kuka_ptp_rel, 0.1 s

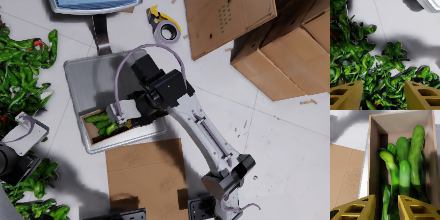R joints 30 138 130 -83 -34 -75, 354 129 212, -30 48 -82, 94 31 -16, 21. L joints 37 108 102 -85 0 76, 278 398 269, 0 1 -100, -62 -78 0, 44. Camera 314 177 851, 9 -26 -96, -9 -96 25

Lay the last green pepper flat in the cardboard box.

R: PTP_REL {A1 -1.26, A2 -1.51, A3 -2.20, A4 0.71, A5 -0.40, A6 0.70}
R: GRIP(28.3)
